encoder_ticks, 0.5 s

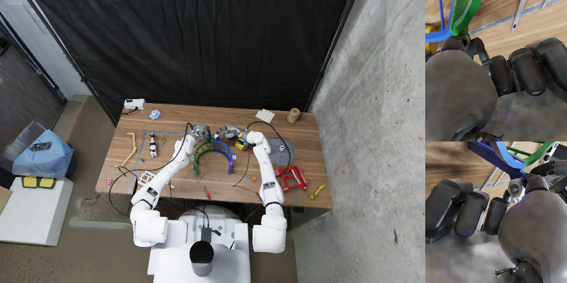R joints -20 -17 -21 -60 -7 -3 49, 647 -11 151, -35 74 -57, -90 -9 44, 23, tips -71 -147 229, -69 -179 230, -31 -138 134, -12 -143 127, 7 -146 125. L joints 28 27 39 -100 42 30 -30, 642 37 152, 6 -35 -93, 98 18 -1, 18, tips -50 156 218, -50 185 219, -18 147 127, 0 153 117, 17 159 112. Camera -125 -11 1378, 51 2 -86, 5 -100 1
1821,1858,1814,1361,1964,2013,2604,23,-71,-147,229,-69,-179,230,-31,-138,134,-12,-143,127,7,-146,125,2365,2351,2495,906,2521,2389,1702,18,-50,156,218,-50,185,219,-18,147,127,0,153,117,17,159,112

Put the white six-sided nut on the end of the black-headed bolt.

2000,1915,1760,1598,1965,1867,2733,0,-71,-147,229,-69,-178,230,-31,-138,134,-12,-143,127,7,-146,125,2365,2351,2495,906,2521,2389,1702,0,-50,156,218,-50,185,219,-18,147,127,0,153,117,17,159,112
